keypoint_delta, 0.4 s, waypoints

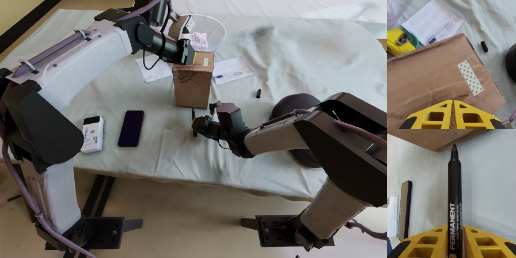R 9 529 313, -68 52 52, 63 78 5, 12. L -7 335 456, 65 63 42, 72 -35 -60, 0. Camera 566, 0 87 48, 100 0 0

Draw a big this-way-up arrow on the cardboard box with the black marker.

R500492504502504498487486498 L500507503498503496498503496
